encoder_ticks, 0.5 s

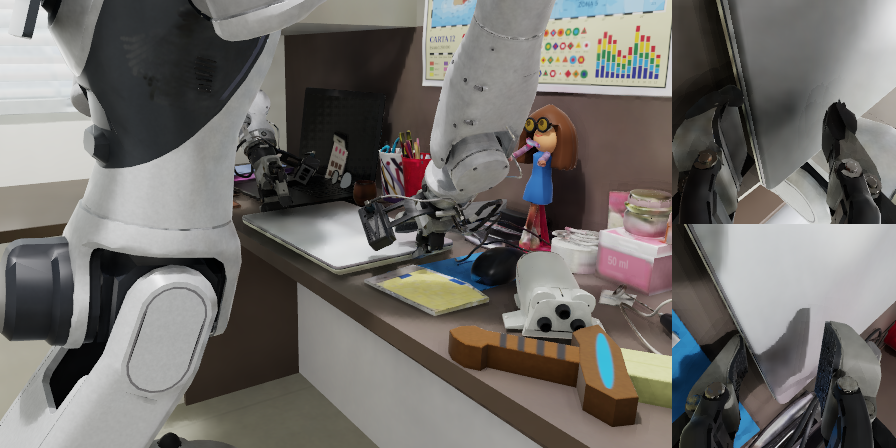R joints 29 -50 -71 -111 -106 9 -7, 335 -120 30, 12 65 -75, 14 73 67, 46. L joints 100 -38 -84 -112 -2 8 -69, 250 212 30, 0 -66 -75, 0 -75 66, 47. Camera -280 -885 337, 50 82 -27, 86 -52 0
2379,1474,1239,783,837,2155,1972,46,3182,1615,1097,771,2020,2143,1260,47

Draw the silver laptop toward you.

2387,1486,1225,784,822,2166,1958,45,3188,1641,1096,780,1992,2120,1273,45
